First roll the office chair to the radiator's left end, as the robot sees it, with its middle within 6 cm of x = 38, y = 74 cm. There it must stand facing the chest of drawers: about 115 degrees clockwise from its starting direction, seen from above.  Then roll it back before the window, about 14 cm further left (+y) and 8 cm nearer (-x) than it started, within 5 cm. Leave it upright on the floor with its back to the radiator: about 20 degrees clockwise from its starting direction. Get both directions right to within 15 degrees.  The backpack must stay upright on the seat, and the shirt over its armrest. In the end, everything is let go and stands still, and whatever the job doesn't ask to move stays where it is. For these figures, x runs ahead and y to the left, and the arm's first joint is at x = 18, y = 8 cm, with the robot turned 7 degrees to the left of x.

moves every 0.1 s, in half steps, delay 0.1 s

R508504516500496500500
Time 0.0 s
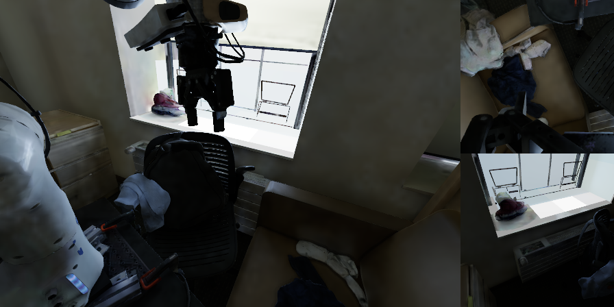C529 R487538339512598482435521573088e380468282

R514508534502492501500
R528518568502484504500
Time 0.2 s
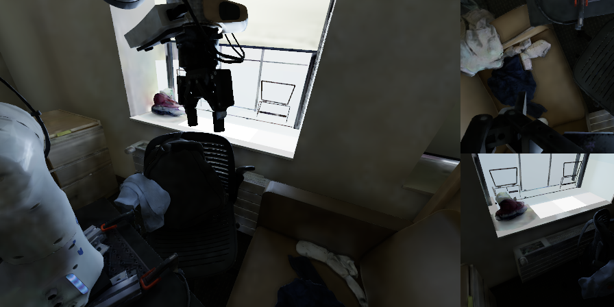C529 R487539339512598482435521573088e380468282

R541524596503476505500
R553532623504470508500
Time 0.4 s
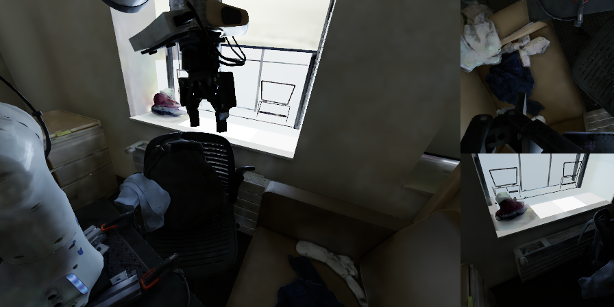C529 R488539341512598483433521571088e381467283

R563536641503466510500
R569542648503464510500
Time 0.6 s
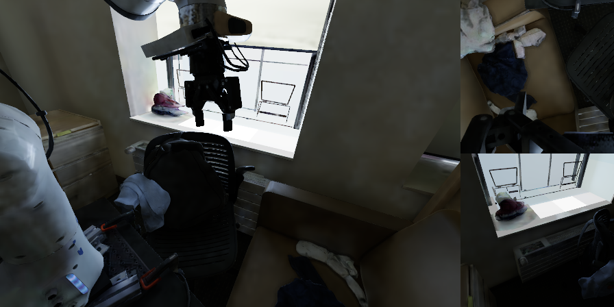C529 R491543351513598485427520565088e388464287

R572544651501464511500
R574550649501464511500
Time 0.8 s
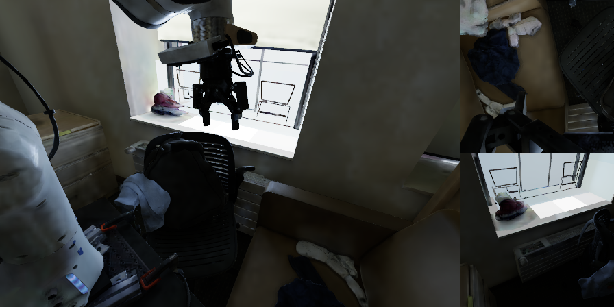C529 R494545358513598487422518560088e394461291

R574552649503464512500
R575556648504464511500
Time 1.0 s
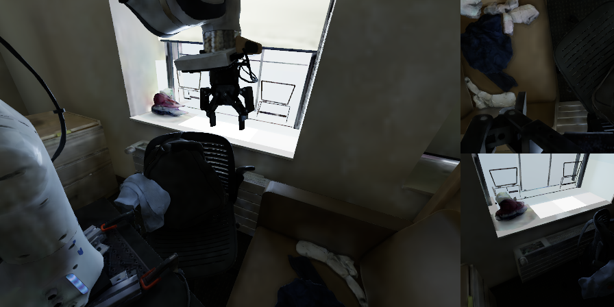C529 R498549369512599488417517553088e402458298

R575558648504464511500
R574564645503464510500
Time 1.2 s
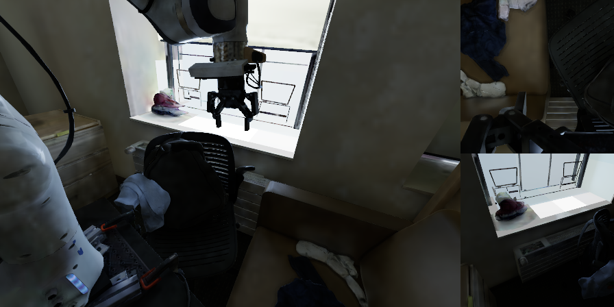C529 R502553379511599490412514545088e410456306

R574566645503464510500
R574574642504464508500
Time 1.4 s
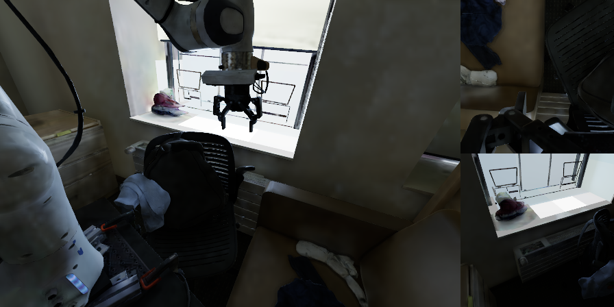C529 R507559391509599492407511535088e418457317

R574578642504464508500
R572584638504462508500
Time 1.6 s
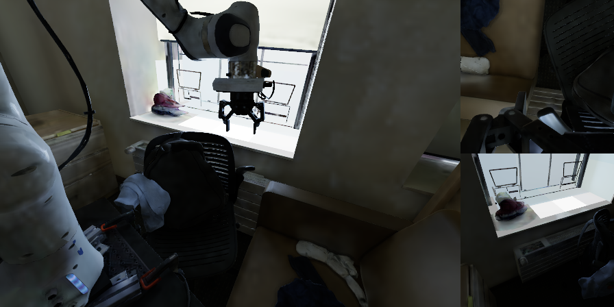C529 R511565400508599493404509527088e425459325

R569588638504462508500
R566596636507462508500
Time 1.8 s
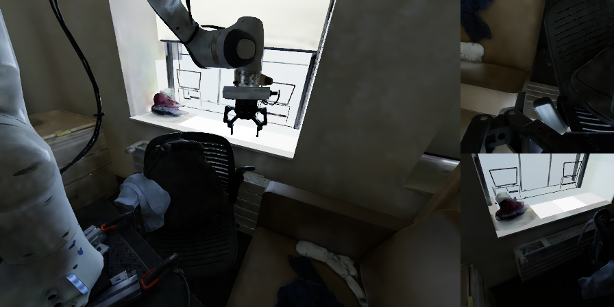C529 R514570407506600494402508520088e430461332

R563602633507462508500
R560604621507464508500
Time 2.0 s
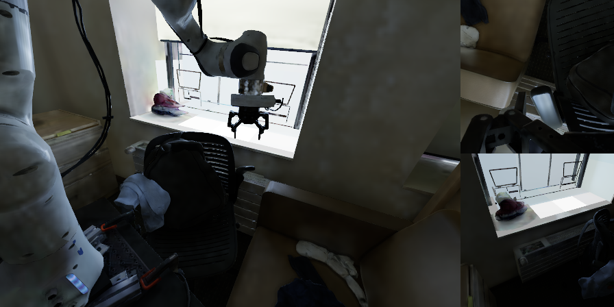C529 R519579417505600496401505509088e437467342

R559602613505466507500
R554592596505472507500
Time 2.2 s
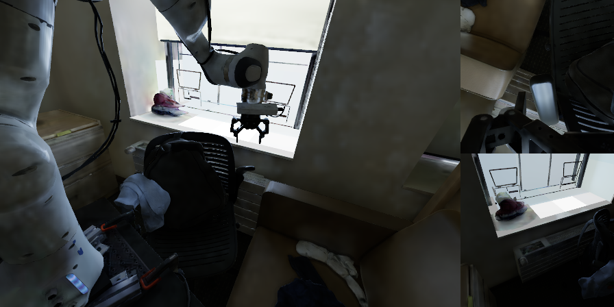C529 R521587425503600496400503500088e442473349

R549582584506474505500
R541562568506480505500
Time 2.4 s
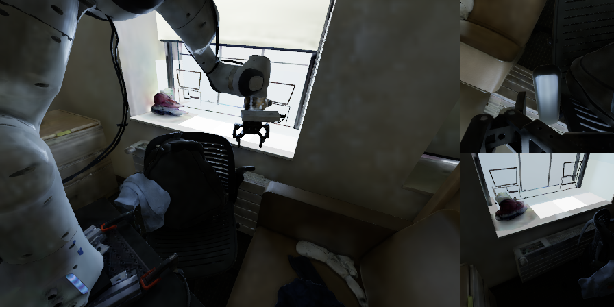C529 R524594431502600496400502493088e447479355

R532546556508484503500
R526524541508490503500
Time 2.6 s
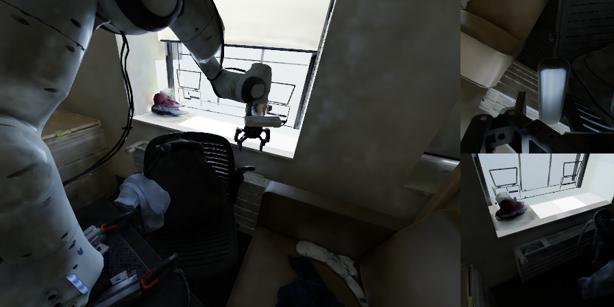C529 R526599434501600497401501489088e449483357

R519508530506494502500
R514496524506496502500
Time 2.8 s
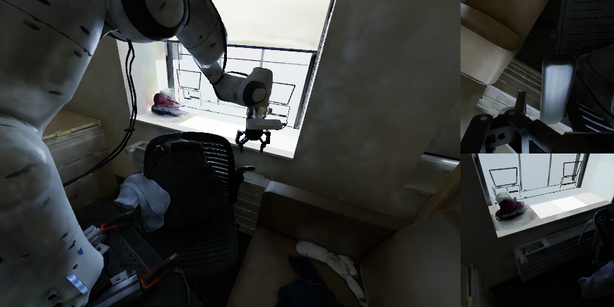C529 R527603436500600497401500486088e452486360

R509492517506498502500
R506492515
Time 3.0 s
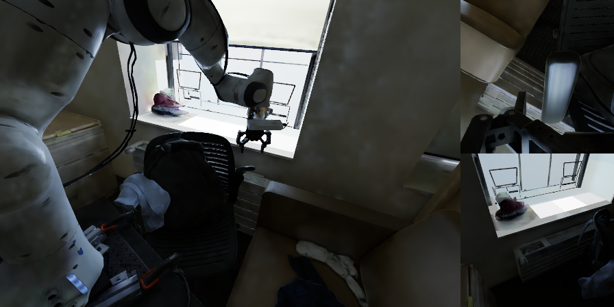C529 R528603437501600498401500485088e452487360

R504494514
R505496509
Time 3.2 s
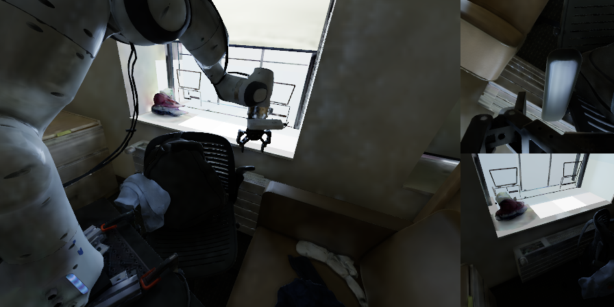C529 R528602438500600499401500485088e452487360

R503498505
hold
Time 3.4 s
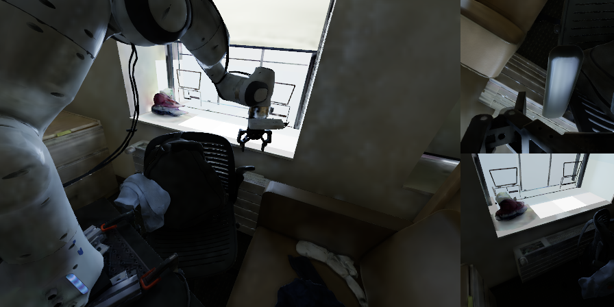C529 R529602439500600500401500485088e453487360

hold
hold
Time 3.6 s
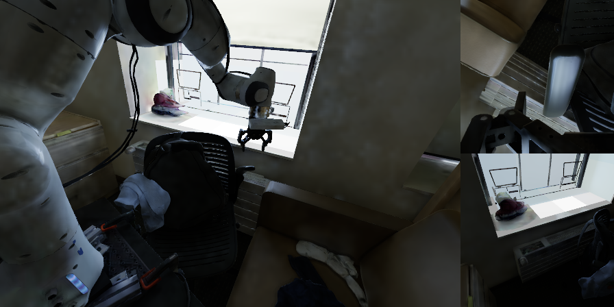C529 R529602439500600500401500484088e453488360

hold
hold
hold
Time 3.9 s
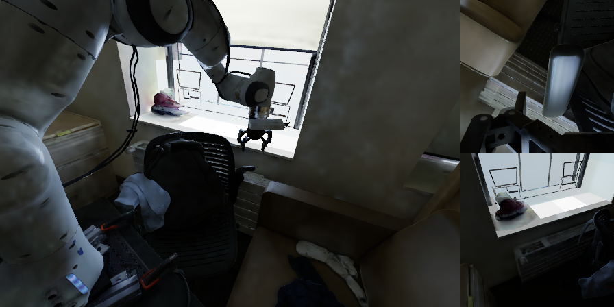C529 R529602439500600500401500484088e453488360

hold
R489526501498498499500
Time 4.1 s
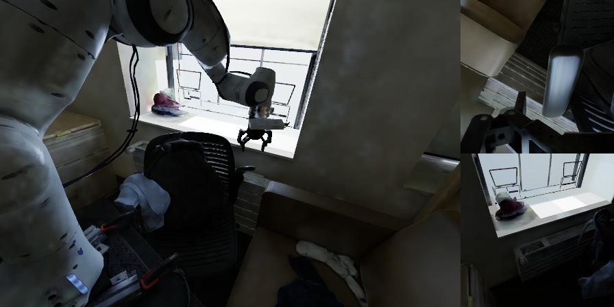C529 R529602439499600500401499484088e453488360

R478554506
R472570506498496499500
R481588505
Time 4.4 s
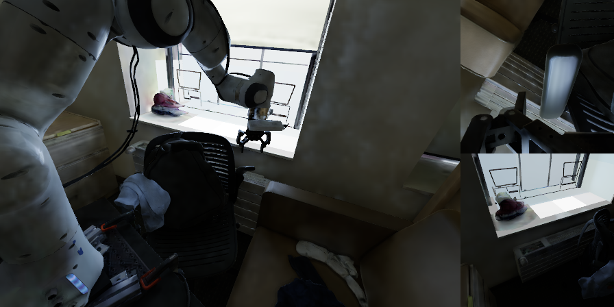C529 R527605439498600499401498484088e454489361

R490598503
R499598502
